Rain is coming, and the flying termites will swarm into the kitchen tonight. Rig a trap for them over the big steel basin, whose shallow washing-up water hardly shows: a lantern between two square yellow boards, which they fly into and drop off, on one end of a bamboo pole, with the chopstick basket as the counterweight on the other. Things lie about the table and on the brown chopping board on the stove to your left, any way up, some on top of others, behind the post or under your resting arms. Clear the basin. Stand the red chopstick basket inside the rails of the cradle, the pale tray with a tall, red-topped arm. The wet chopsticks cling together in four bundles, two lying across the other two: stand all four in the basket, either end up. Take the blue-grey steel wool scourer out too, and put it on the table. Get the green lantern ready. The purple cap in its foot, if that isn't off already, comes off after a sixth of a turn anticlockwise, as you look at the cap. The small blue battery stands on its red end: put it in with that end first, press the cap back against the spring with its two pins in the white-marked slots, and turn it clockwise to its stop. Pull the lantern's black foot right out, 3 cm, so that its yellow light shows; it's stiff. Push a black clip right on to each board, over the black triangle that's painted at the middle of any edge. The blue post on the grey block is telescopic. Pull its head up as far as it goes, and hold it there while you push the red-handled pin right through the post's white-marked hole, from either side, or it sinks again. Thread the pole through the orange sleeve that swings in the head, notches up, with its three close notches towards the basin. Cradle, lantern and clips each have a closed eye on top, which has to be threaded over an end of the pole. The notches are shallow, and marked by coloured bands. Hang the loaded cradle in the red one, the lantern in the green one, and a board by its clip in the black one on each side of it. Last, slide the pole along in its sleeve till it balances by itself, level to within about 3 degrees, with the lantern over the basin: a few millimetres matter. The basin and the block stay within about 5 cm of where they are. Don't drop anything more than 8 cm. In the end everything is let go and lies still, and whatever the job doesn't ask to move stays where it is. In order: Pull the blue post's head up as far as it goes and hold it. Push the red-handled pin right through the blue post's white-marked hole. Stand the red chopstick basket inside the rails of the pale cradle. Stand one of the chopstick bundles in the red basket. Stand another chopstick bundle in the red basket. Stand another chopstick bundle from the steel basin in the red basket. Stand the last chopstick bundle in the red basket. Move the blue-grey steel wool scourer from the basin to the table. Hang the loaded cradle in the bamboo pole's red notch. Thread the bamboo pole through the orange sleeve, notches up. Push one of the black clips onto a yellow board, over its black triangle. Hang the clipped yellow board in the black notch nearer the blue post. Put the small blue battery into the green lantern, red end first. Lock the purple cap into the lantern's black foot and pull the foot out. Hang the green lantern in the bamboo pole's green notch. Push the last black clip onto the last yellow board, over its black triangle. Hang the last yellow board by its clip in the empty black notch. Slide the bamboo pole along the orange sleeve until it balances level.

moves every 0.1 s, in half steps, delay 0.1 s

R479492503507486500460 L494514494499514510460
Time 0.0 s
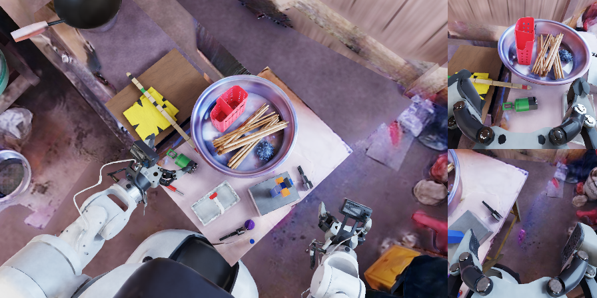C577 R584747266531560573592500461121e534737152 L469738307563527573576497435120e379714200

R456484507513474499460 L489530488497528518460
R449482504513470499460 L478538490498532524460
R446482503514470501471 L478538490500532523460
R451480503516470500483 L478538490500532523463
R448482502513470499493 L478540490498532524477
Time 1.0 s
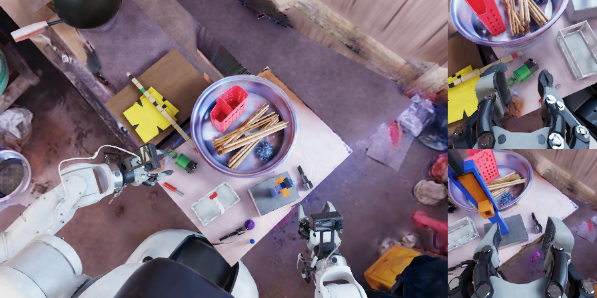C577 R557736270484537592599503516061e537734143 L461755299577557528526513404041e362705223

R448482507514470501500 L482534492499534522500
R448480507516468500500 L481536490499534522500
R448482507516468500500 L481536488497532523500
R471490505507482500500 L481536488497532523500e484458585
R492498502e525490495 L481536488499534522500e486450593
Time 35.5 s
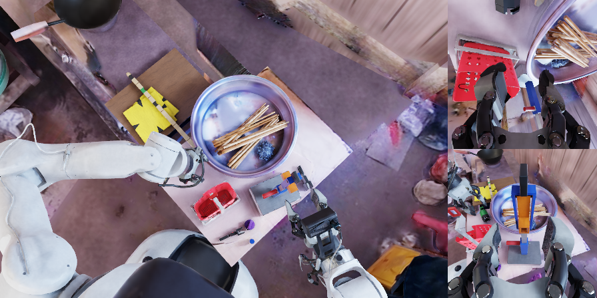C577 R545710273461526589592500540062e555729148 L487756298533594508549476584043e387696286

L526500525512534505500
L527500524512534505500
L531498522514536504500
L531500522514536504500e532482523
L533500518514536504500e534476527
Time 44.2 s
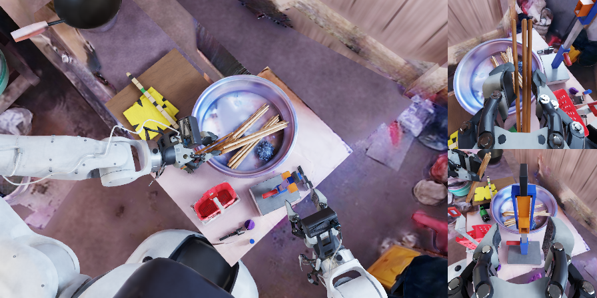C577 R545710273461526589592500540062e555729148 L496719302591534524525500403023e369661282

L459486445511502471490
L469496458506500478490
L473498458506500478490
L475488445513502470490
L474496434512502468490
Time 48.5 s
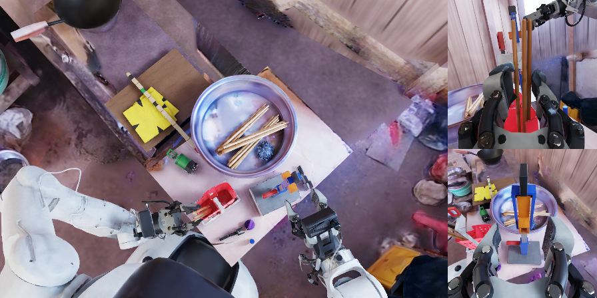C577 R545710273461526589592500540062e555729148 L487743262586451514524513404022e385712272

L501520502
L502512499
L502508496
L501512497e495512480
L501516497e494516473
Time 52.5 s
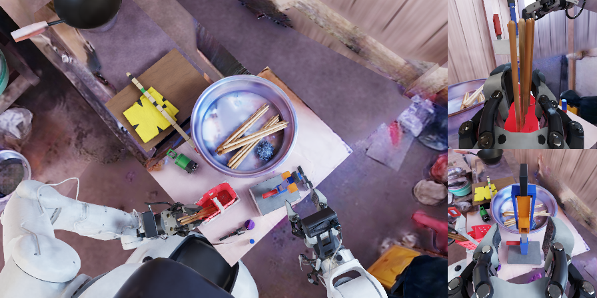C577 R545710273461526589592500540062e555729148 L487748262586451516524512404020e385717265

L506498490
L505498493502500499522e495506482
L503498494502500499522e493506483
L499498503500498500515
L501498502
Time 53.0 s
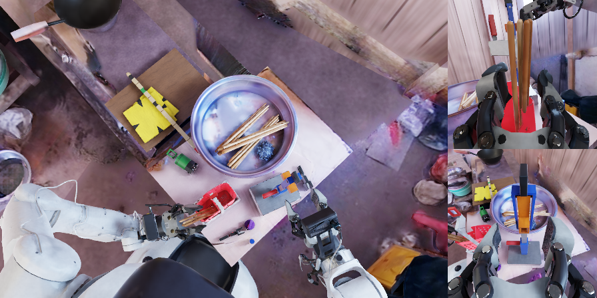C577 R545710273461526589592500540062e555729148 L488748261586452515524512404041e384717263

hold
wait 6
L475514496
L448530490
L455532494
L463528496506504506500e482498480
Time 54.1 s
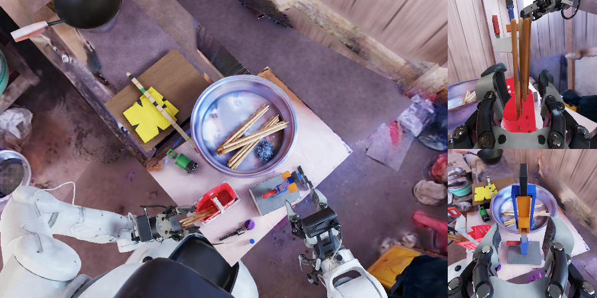C577 R545710273461526589592500540062e555729148 L481751260586451515524513404041e382716262

L460526495515510505500e479492487
L466522506523512512500
L483512510530516515500
L491502512533518513500
L494502510532520512500
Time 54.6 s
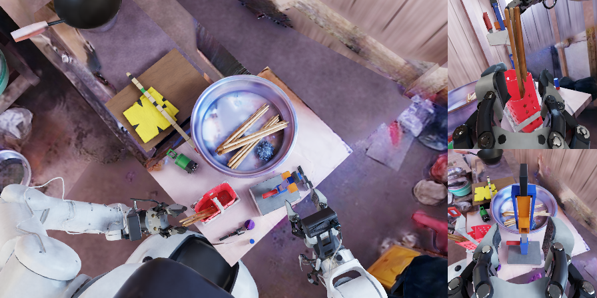C577 R545710273461526589592500540062e555729148 L475755259590457497512532406041e378713263

L496502509533520513500e486470524
L497500511533518513500e484468521
L497496515532516512500
L498498513532518512500
L498498513533518513500
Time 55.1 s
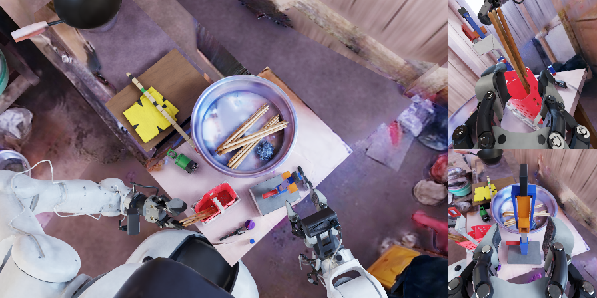C577 R545710273461526589592500540062e555729148 L474755260591472470491558419041e376705270

L497498511531520514500
L498498513530520513500
L500498516532518512500
L503500517532518512500
L503500517533518513500
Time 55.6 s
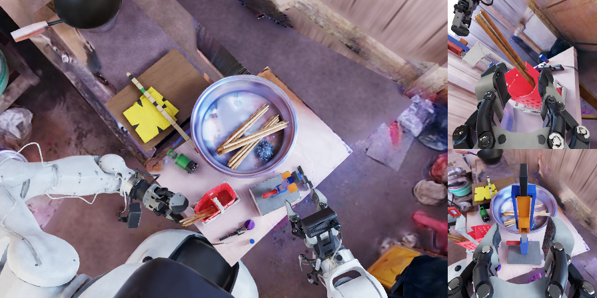C577 R545710273461526589592500540062e555729148 L474756263585497448469577445041e374695277

L505500520533518513500
L507498524532518512500
L510498526532518512500
L512496530532518512500
L515496535534518511500
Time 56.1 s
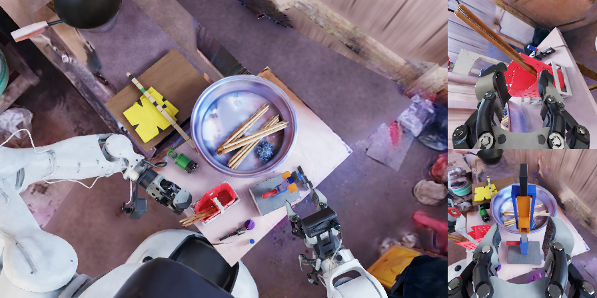C577 R545710273461526589592500540062e555729148 L475757268574523437452584475041e375689281

L517498538534518511500
L521498541534520511500
L526498541533520509500
L531498547533518509500
L532502551533518509500
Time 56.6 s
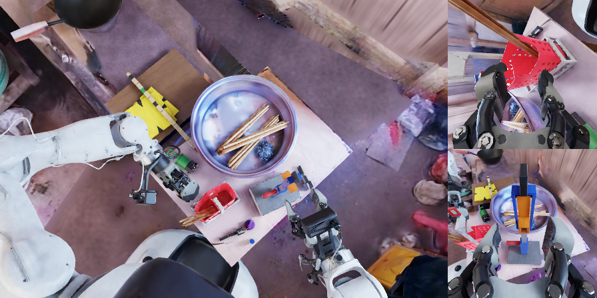C577 R545710273461526589592500540062e555729148 L479758277559550436442581510041e381687287

L536500555533520509500e544508525
L538500559534518511500
L545500562533518509500
L542502561533518509500
L542504557531518510500
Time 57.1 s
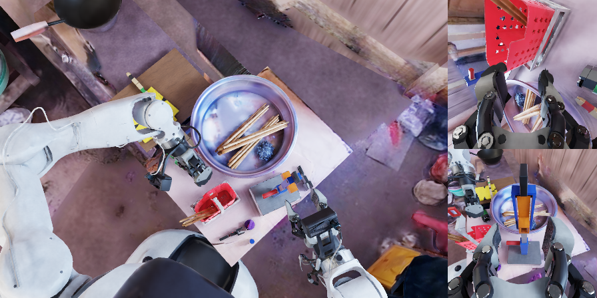C577 R545710273461526589592500540062e555729148 L488760292543572446440568543041e393687293

L541506555532518512500
L542506552534518511500
L541506551534518511500
L540508549532518512500
L540508546532518512500e572462521
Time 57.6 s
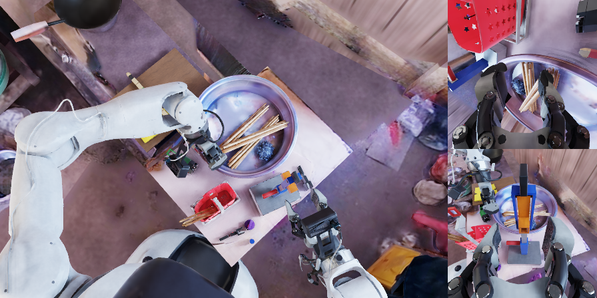C577 R545710273461526589592500540062e555729148 L497762305527589464444545570041e409684298

L541510543533518513500e573454518
L537510544535518512500
L524506526520510507500
L521506520517508506500
L521510525521510509500e548464503
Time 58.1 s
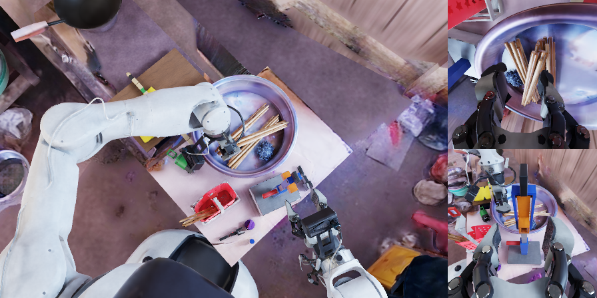C577 R545710273461526589592500540062e555729148 L505764313516597483451523584041e423678301

L525506520520510507500e552456502
L509504520516506507500
L509504516512504505500
L511506512512504505500
L513504511512504505500e535470496
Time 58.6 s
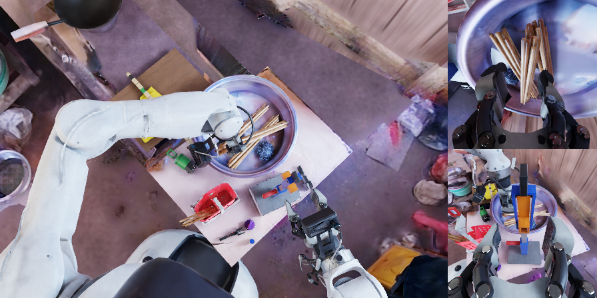C577 R545710273461526589592500540062e555729148 L509765317511599495456510589041e431672301

L511504512511506503500e535462496
L506502519513506506500
L507502517512504505500
L508502509509504504500
L503502505e519480496
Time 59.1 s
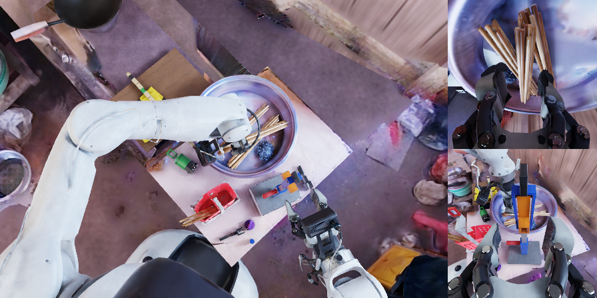C577 R545710273461526589592500540062e555729148 L512766319508600503459501591041e437668300

L500500504e514480497
L498498508
L499500505
hold
hold
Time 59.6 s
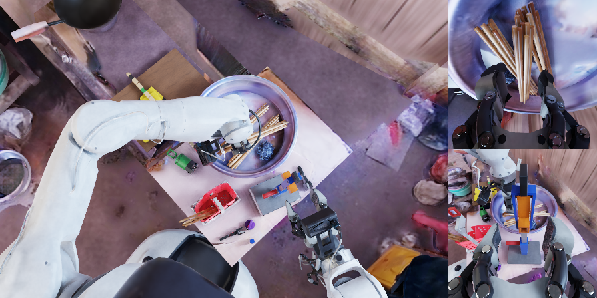C577 R545710273461526589592500540062e555729148 L512766319508600503460500591041e440666300

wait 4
L502520503
L505536504
L499544503
L499536503e523504492
L499522503e521490493
L497514506503500501500
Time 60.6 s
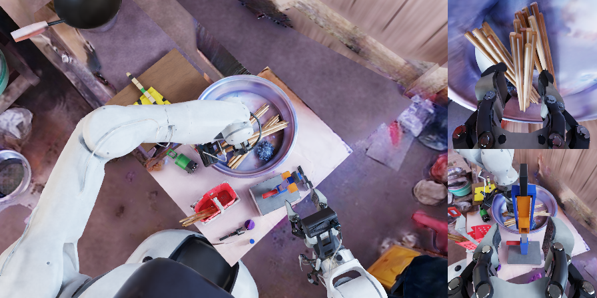C577 R545710273461526589592500540062e555729148 L513774320508600503460501591041e443669298

L499514505
L498518501
L500518500
L500518500e517502493
L500514500e515496494
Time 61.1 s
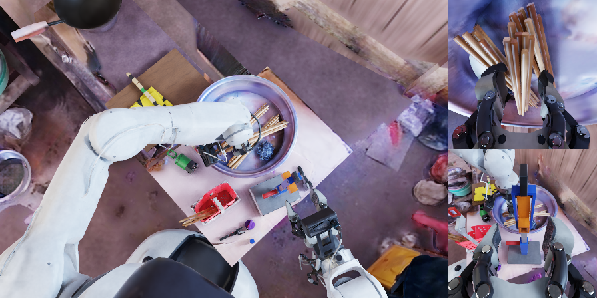C577 R545710273461526589592500540062e555729148 L514778320509600503459501591041e445670297

L498508504
L500508504
L500506500500498500460
L496506498498498501460
L497502499498500501471
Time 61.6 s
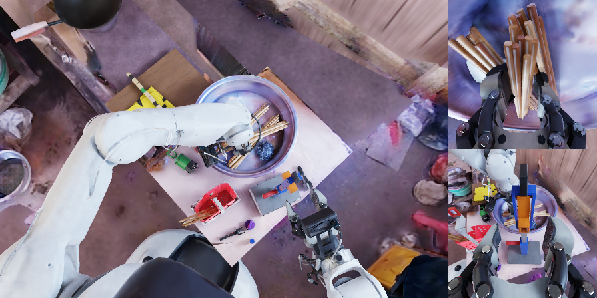C577 R545710273461526589592500540062e555729148 L514779321508600504459500591024e447670297

L499502498500500500483
L499502498500500500483
L499502498500500500483
hold
hold
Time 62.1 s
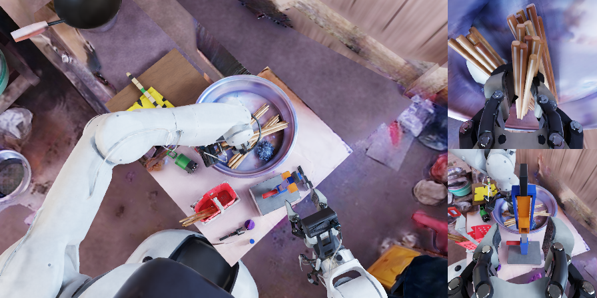C577 R545710273461526589592500540062e555729148 L514779321508600504459500591018e447669297

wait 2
L494470494497498502490
L491436489495494503490
L484408479488484502490
L472402468481476504490
L465402460478472506490
L467402459476472507490
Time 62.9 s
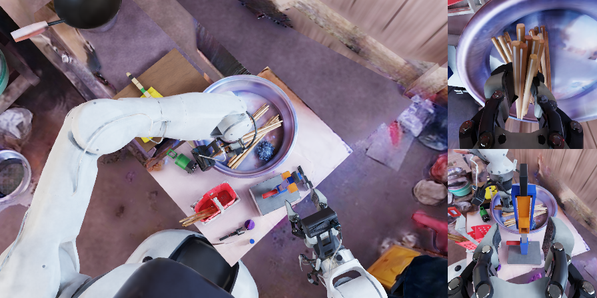C577 R545710273461526589592500540062e555729148 L506761312503599490445510583018e438659300

L472400459476472507490
L472400459479472507490
L476400458479474507490
L476402458477474508490
L482418464477474508490
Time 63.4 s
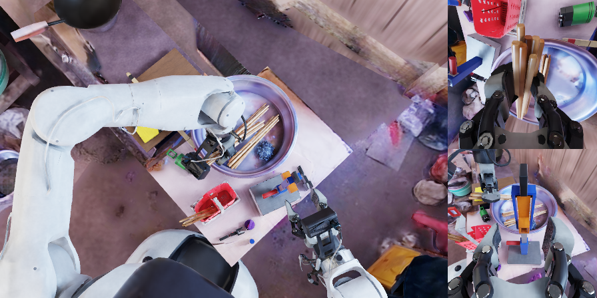C577 R545710273461526589592500540062e555729148 L498738300500595468425521563018e428649301

L487432469477472508490
L493452472477472508490
L497464474477474508490
L501478478476472511490
L503486482476472511490
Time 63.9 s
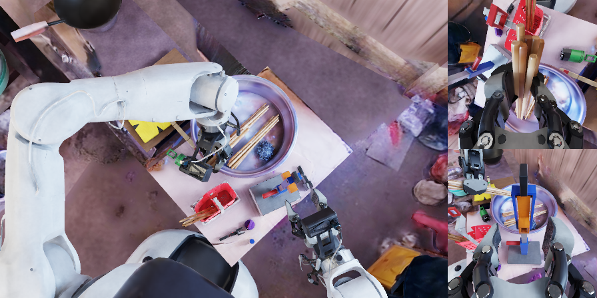C577 R545710273461526589592500540062e555729148 L496728292501587450412524540018e424646300

L507488484476472511490e514494497
L512486484476472511490e519490496
L511488496479474512490
L516486496476472511490
L520484495476472511490
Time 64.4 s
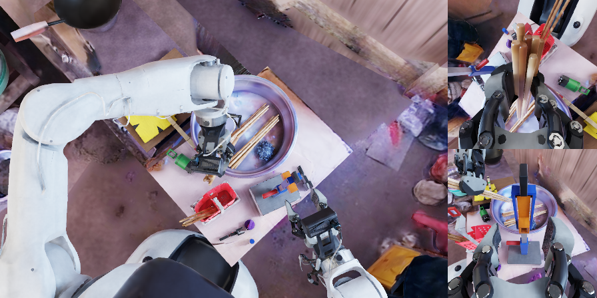C577 R545710273461526589592500540062e555729148 L498724288508574433403521512018e426647300

L523482496475472509490e521494497
L524480493474472508490e519488496
L515484498478474510490
L514482492477472508490
L514480488476472507490
